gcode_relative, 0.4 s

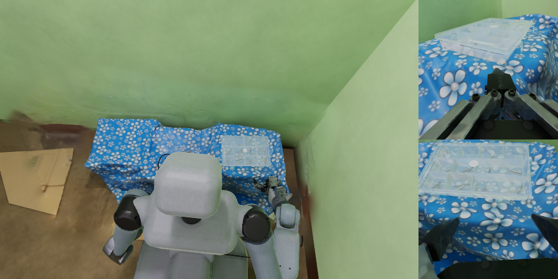R 300 -335 120, 78 20 -59, 26 -97 2, 101. L 357 -63 62, 57 -81 -13, -82 -55 -13, 0. Camera -127 -49 1235, 49 2 -87, 9 -100 3

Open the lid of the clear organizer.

T2 G91 G1 X1.8 Y-4.3 Z-2.1 A-0.4 B0.0 C-0.3 S0.0
